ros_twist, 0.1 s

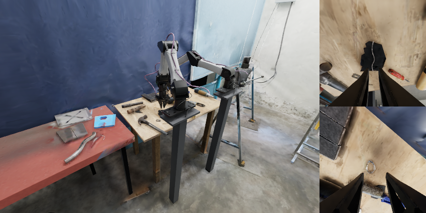R 545 -151 62, 12 8 -99, 55 -84 0, 47. L 305 118 63, -1 1 -100, -29 -96 0, 19. Camera -487 746 646, 69 -52 -50, -60 -80 0

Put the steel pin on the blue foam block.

right_twist: {linear: {x: 0.003, y: 0.004, z: -0.001}, angular: {x: 0.00, y: 0.00, z: 0.00}}
right_gripper: {position: 0.046}
left_twist: {linear: {x: 0.004, y: -0.001, z: -0.003}, angular: {x: 0.00, y: 0.00, z: 0.00}}
left_gripper: {position: 0.019}
